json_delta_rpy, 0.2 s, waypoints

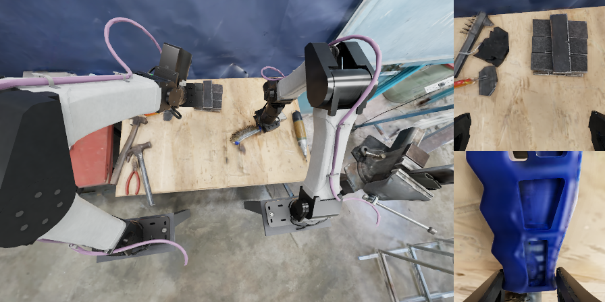R 348 -235 30, -8 8 -99, -93 -36 4, 38. L 411 76 236, 54 -5 -84, -10 -100 -1, 90. Camera 63 2 741, 26 -9 -96, -13 -99 6

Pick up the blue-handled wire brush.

{"right": {"position": {"x": 1.3, "y": -7.3, "z": 13.1}, "rotation": {"roll": 0.0, "pitch": -2.0, "yaw": -16.5}, "grip": 0.00}, "left": {"position": {"x": 31.1, "y": -26.7, "z": -18.9}, "rotation": {"roll": -1.1, "pitch": -4.5, "yaw": 1.1}}}
